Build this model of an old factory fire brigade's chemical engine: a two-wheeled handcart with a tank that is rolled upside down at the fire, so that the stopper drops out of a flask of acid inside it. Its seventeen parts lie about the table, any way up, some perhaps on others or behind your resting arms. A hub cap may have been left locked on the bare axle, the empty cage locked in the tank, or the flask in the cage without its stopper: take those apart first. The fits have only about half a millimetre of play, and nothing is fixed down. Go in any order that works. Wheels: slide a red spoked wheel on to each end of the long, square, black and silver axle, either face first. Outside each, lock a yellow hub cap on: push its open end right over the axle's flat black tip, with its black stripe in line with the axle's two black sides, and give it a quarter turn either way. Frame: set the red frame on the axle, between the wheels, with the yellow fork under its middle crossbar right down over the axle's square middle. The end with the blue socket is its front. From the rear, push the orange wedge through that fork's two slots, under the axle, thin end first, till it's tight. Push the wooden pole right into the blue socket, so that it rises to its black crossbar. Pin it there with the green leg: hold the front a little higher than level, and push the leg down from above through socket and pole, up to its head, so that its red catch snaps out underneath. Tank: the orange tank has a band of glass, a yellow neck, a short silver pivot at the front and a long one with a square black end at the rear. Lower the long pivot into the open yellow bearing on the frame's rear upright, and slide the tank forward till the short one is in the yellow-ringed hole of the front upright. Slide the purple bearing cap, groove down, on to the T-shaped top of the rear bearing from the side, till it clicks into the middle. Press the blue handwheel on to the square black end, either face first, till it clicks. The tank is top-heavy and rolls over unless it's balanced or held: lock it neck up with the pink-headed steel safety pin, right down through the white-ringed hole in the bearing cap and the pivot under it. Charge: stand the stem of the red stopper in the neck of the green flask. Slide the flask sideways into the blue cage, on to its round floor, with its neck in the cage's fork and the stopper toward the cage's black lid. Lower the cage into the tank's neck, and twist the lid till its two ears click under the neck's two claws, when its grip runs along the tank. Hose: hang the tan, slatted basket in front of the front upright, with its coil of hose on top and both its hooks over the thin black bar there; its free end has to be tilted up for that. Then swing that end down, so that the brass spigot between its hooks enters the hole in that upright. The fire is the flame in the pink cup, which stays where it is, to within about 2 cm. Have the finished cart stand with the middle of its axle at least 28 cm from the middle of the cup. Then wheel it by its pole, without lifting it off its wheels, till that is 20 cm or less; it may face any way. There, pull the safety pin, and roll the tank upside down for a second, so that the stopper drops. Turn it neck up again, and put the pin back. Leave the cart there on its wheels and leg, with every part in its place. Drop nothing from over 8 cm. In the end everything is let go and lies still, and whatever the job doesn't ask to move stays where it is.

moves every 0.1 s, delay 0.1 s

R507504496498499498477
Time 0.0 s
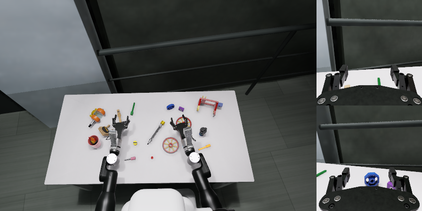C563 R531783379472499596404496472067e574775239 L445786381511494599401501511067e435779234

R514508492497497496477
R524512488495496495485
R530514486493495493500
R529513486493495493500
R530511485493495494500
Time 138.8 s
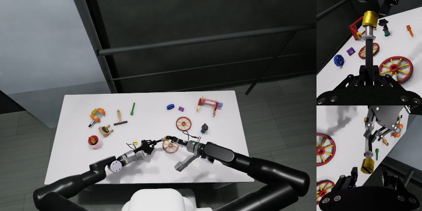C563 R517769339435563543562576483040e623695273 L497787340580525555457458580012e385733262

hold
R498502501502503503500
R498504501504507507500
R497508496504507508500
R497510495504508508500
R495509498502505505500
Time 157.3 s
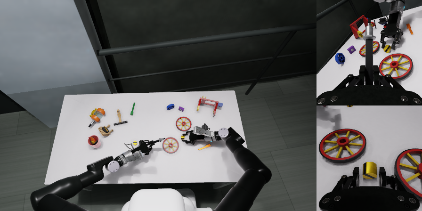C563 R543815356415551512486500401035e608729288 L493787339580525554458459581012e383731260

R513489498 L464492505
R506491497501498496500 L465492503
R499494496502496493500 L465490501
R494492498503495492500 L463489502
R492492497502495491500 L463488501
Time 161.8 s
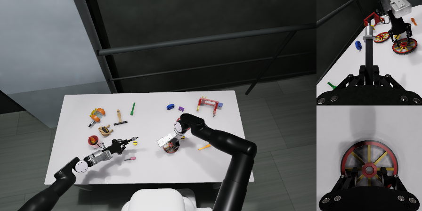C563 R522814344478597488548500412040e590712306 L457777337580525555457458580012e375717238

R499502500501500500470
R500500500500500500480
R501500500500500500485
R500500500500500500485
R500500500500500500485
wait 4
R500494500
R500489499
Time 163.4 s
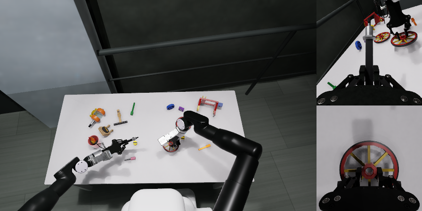C563 R521803344469594484549502413026e595709304 L457777337580525555457458580012e375717238

R503480506495502518490
R504482506496502518490
R504482506496503518490
R503482505497503518490
R504483505498504518490
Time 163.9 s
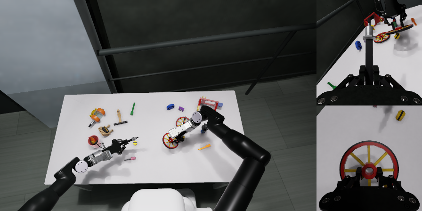C563 R521792346440577478545510411026e602712299 L457777337580525555457458580012e375717238

R504482505499504518490
R505482505499504518490
R504482505500505518490 L507503504499501501490
R504483505502506518490 L514506508499503502490
R504484505503506516490 L523508513498505504490
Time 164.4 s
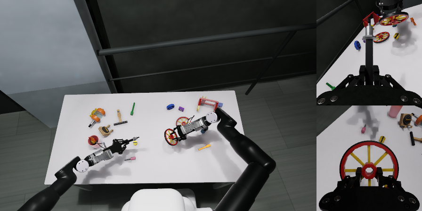C563 R522782348416552483533523409026e608716293 L460778339581526553460459582012e376718242

R504486504502505513490 L528510516498506505490
R502487503502504511490 L528506515499506504490
R502488504503505511490 L528507515499505505490
R502487504504505511490 L530508515498506506490
R502488502504505511490 L532506514498507505490
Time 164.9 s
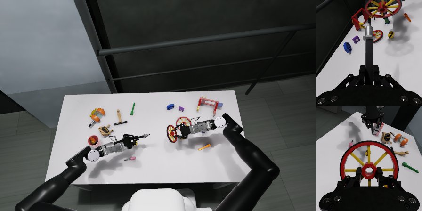C563 R523775350406534492520534408026e611720289 L475783346583536543473459587012e379724255

R498491502503504509490 L528504514499505505490
R496496501502503506490 L523503512500504505490
R494496502501502505490 L520502508500504505490
R495497501501501504490 L515502507500503504490
R496497502501501503490 L512501506500502503490e508507510
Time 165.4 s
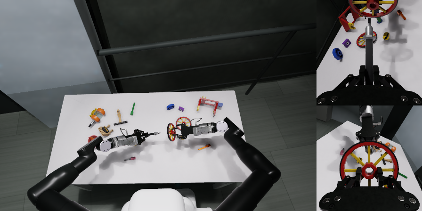C563 R522773351403523498511539408026e613722287 L487784351583543535483459590012e384727266

R497498502 L507502505e505506506
R496499502 L506503503499501502490
R495500501501501501490 L505504502
R495501501 L506502503500501502490
R494501500 L506502503500501502490
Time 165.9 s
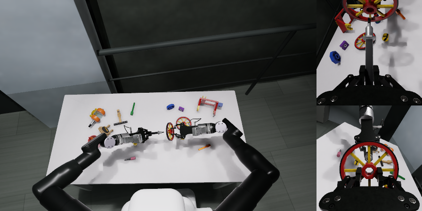C563 R520773351402522500509540409026e612722287 L491785352583545533486459590012e387728270

R494501501 L506503503500502502490
R495501501 L504503502
R497501501 L501502502
L499502501
L499503500
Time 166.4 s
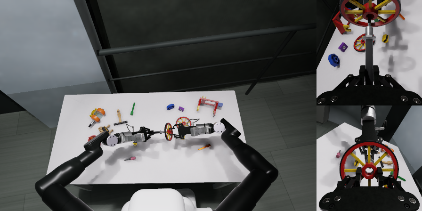C563 R518773351402521499509540409026e611723288 L493785353583546532488459590012e388728272

L499503500
L499503500
L499502500
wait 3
R498500500
R497500500
R496500499
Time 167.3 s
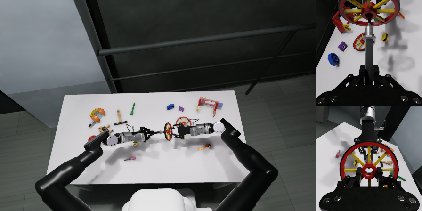C563 R518774352402521500509540409026e611723288 L493785353582547532489459590012e388728272

R495501499
R494501499
R495502499
R494503500
R493504500
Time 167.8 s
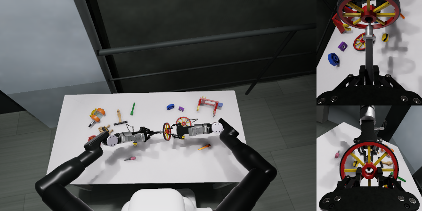C563 R515774352402521500509540409026e610724289 L493785353582547532489459590012e388728272

R494503500
R495503500
R494504500
R494504500
R494504500
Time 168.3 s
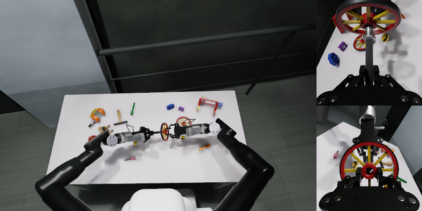C563 R512776352402521499509540409026e609725290 L493785353582547532489459590012e388728272

R494504500
R494503500
R494503500
R494503500
R496502500
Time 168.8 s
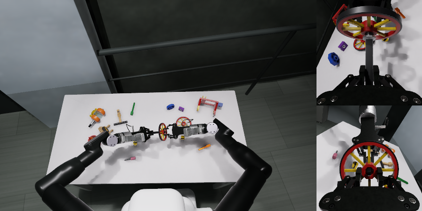C563 R509777352402521500509540409026e607726291 L493785353582547532488459590012e388728272

R498501499
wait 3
R498501499
R497502500
R497501500
hold
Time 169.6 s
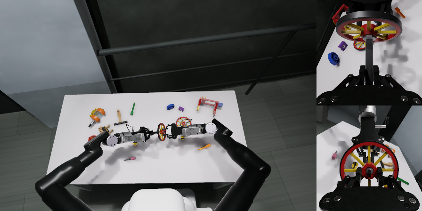C563 R508778352402521500509540409026e607726291 L492785354582547532488459590012e388728272

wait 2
R500500500
R502499500
R502499500500500499514
R501499500500500499509
R501498500500500500506
R502499501
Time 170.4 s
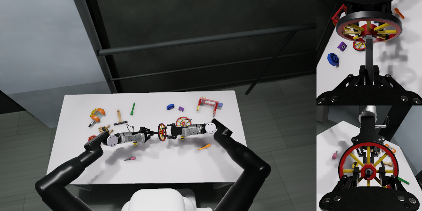C563 R508778352402522499510540409034e607726291 L493785353582547532489459590012e388728272

R502499501
R502499501
R502499501
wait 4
R506499500
R513497500
R524501502499502499500
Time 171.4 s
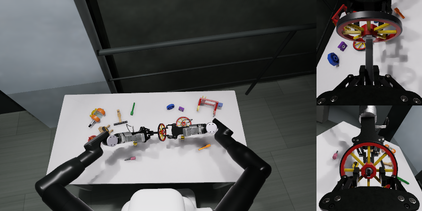C563 R511777352402522499510539409034e608726290 L493785353582547532489459590012e388728272

R531504504498503498500
R531515505494505495504 L498499500502499502490
R528524506491507494500 L496497500503498503490
R524526504491506494500 L497495499503498503490
R525527503491506494500 L494493499506496505490
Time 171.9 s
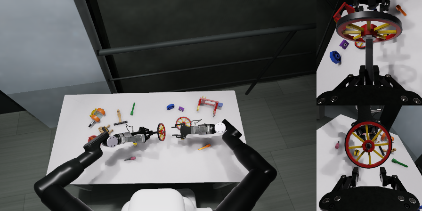C563 R525784355404529505504530405037e611724288 L491785353580549535488456589012e387727271

R526527503491507494500 L492492499509495507490
R527528502490507493500 L492491498509495507490
R527527500490507493500 L493490498510496507490
R528526499490507494500 L493490498511496506490
R527525498490506495500 L494492498510496505490
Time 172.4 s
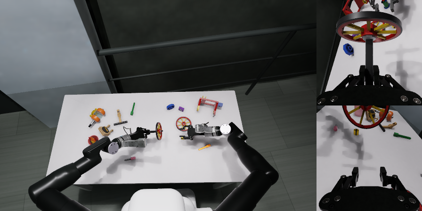C563 R538796357409541510495514401037e612725286 L487780354569551551486440578012e384725266

R517517498494504496500 L496496497505497503490
R512516498495503497500e501507495 L497497497505498503490
R511516497495503497500e500508496 L495496499507497503490
R510517497495504498500 L496496498507497503490
R508514497496502498500 L497498497505498503490
